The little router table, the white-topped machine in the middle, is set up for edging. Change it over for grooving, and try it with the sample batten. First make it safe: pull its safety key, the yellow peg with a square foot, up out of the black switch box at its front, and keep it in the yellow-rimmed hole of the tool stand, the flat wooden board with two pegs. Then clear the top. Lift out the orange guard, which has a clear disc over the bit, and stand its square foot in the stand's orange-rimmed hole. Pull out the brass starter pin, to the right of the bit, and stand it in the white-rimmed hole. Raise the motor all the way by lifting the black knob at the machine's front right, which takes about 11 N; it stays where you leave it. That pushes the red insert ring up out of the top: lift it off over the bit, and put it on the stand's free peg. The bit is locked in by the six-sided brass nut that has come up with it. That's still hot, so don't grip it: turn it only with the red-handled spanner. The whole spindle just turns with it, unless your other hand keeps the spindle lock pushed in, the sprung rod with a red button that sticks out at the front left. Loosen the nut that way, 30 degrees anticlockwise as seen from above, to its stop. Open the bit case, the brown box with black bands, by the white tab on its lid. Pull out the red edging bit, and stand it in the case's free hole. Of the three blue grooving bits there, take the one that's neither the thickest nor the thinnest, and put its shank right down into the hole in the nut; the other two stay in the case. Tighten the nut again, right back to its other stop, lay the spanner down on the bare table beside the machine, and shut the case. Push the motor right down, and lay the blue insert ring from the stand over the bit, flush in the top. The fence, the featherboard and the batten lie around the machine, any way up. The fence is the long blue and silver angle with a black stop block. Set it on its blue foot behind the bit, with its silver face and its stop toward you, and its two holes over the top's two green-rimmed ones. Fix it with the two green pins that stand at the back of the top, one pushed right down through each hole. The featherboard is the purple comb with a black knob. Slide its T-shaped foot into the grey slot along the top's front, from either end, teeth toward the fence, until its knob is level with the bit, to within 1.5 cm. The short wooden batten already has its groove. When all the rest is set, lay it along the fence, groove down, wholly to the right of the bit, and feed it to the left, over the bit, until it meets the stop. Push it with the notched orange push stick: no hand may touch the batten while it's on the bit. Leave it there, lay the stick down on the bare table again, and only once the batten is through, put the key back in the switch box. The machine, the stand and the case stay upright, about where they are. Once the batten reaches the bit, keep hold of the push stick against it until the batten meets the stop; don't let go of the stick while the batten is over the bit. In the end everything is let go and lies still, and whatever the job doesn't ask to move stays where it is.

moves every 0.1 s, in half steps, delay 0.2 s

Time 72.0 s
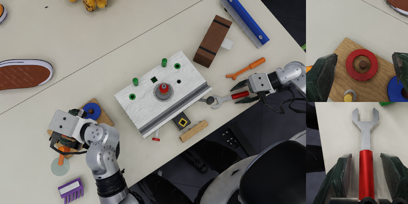C575 R566689305426564479473500596023e621648275 L441674281424559526532499595065e487656227

R501502498498500499485
R500502500500500500485
R500502500500500500485
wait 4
R500492500 L519502494503512502460
R500484500 L541502488508526506460
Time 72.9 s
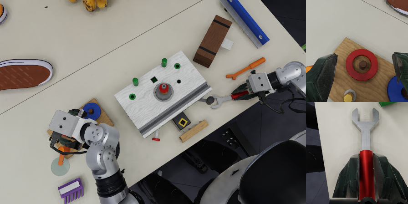C575 R566689305426564479473500596016e621647275 L441674281424559526532499595065e487656226

R500464500 L559502486514538508460
R497448500 L567498489517542510468
R515442513496512512490 L567492492520542510480
R534448525491524523490 L567492489520540510500
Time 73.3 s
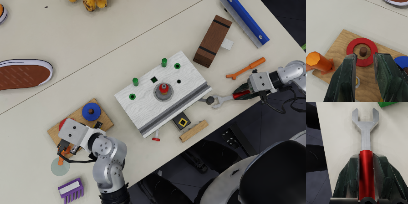C575 R566687305427565480474500596016e622646274 L448675278427556539546497589013e489659217

R544448534488532531490 L564490487519540511500
R542446540489534532490 L562488486521538512500
R500446527494526523490 L557490487518536513500
R459448515499518512490 L550490489516532512500
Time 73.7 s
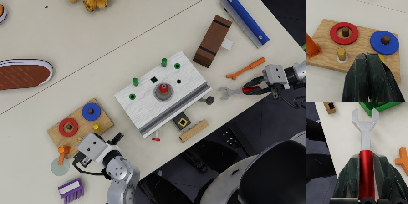C575 R572679308418555486487505599016e624644271 L461676275438548562567490574000e493660203

R438454504500510503490e506472512 L537490490515526511500
R429466496502502497490e501472523 L535492489513524509500
R424474489503498492490 L537496487511524508500
R417480485503494492490 L539496487510526510500
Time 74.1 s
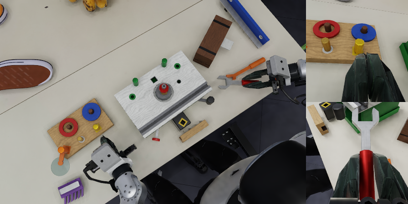C575 R566671311414551495497505600016e624641273 L470675273450538578581487558000e499658191

R442490485500496493490 L524496490507518507500
R443492486500496493490 L527498490507518507500
R436490486501496488490 L532502486508520506500
R422486481502494487490 L540506482508524506500
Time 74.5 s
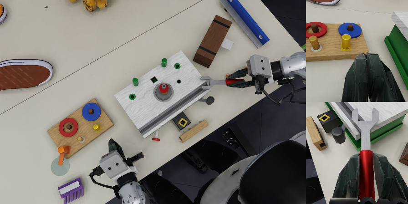C575 R555669310417555494494502600016e622638279 L476674272459532585587487547000e502656186

R448496482498498489490 L529504487506516505500
R451504479497498488490 L538506485508520506500
R440500484499496487490 L554508480510530507500
R453498486500496490490 L541510481505524506500
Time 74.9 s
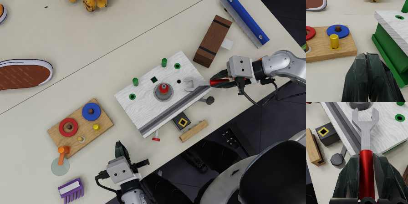C575 R543666308421560493491499600016e617635288 L481673270469525592593488535000e505654182

R488516486493500490490 L546510481508526506500
R507518493493502493490 L554510480510530507500
L544512480506524505500
R497496500 L543510482506522505500
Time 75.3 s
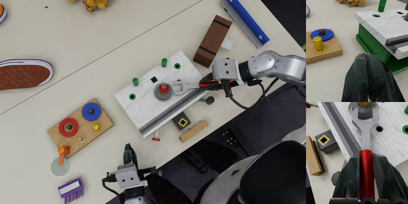C575 R536666306424565492489500599016e611635294 L489673268483518597598491519000e508653180

R497494500 L544512480506522502500
R497496500 L545514478505524504500
R499496502 L535512483502516501500
R499496502 L529512484502512501500
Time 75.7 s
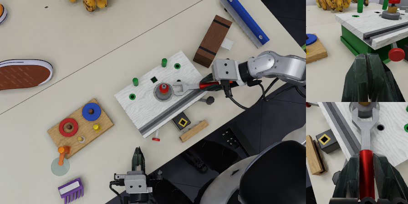C575 R536666306425565491489500599016e611635294 L496673266497511599600495504000e511652178

R499496502 L528512486501512498500
R499496502 L526514484501512498500
L525514486500510497500
L525512486500510500500
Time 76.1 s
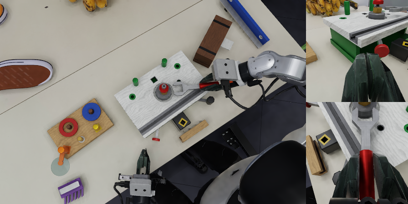C575 R536666306424565491489500599016e611635294 L500673264506508600600497495000e512653178

L525512486500510500500
L523512485498510499500
L517512487498506496500
L513512489
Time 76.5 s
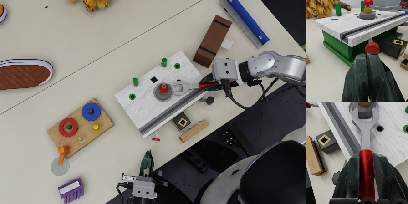C575 R536666306424565492489500599016e611635294 L503673264512506599599499488000e512653178

L509512491
L509510491
L507510490
L507510490
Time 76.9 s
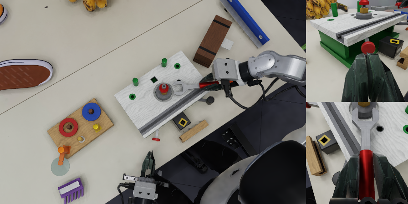C575 R536666306424565492489500599016e611635294 L504673263514505599599500486000e512653178

L505508494
L502506497
L501504498
hold
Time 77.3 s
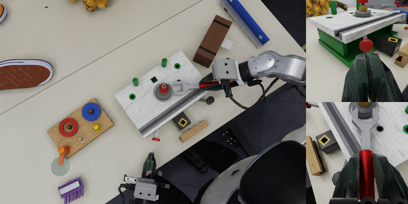C575 R536666306424565492489500599016e611635294 L504674262514506599599498486000e512652178

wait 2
L507508515499500502500
L514514532498500503500
L512514531
L508506520
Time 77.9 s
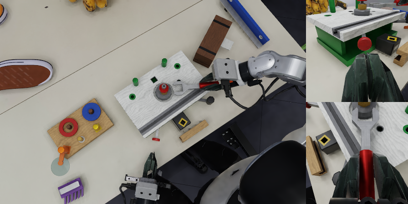C575 R536666306424565492489500599016e611635294 L505675263514507599599498486000e513653178

R490500497500500503490 L503502512
R479500495 L502498514
R482504494 L504496518
R491510491 L505496521
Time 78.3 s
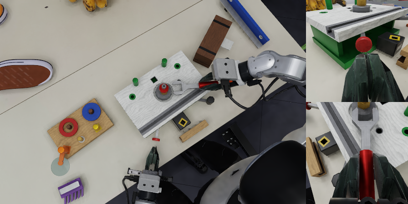C575 R535665306423564492489499599016e611635294 L506677267514508599599498486000e512656180

R496510495 L505496524
R494508495 L505498524
R491508496 L504498515
R488508496 L501498508
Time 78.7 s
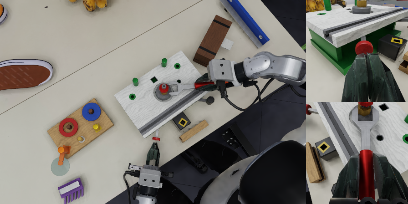C575 R532665306423563492489498599016e609636296 L507677270514508599599498486000e511658182

R488510496 L502496504
R488512496 L502496504
R487510498 L502496504
R487510498 L502496504
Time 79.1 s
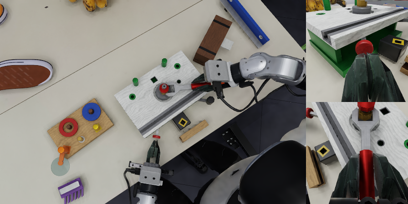C575 R530665305423563492488498599016e607638297 L507677271514509599599498486000e511658183

R487510498 L502496504
R488510496 L502496504
R492510497 L502496504
R498508499 L502496504
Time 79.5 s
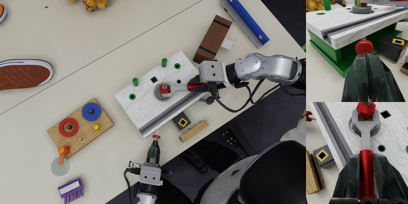C575 R527665305423563492488498599016e604639299 L507677271514509599599498486000e511658183

R501508498 L502496504
R501506498 L502496504
R500504500 L502496504
R500504500 L502496504
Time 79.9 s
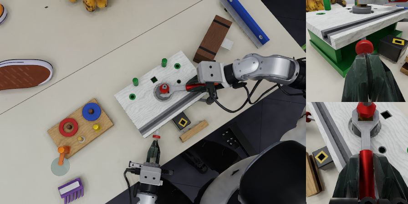C575 R527666305423564492489499599016e603639299 L507677271514509599599498486000e511658183

R500504500 L502496504
L502496504
L502496504
L502496504
L502496504
L502496504
L502496504
R499502504500490503490 L502496504
R497502510500480503490 L502496504
R497502515502472501490 L502496504
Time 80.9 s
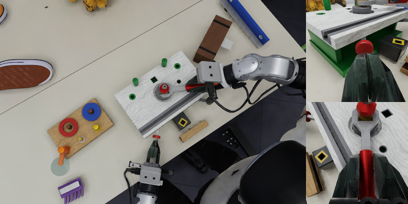C575 R527666305424564491488500599016e603640299 L507677271514509599599498486000e511658183

R497502518501472498490 L502496504
R497502518502470501490 L502496504
R495502516502470501490 L502496504
R494502515502470501490 L502496504
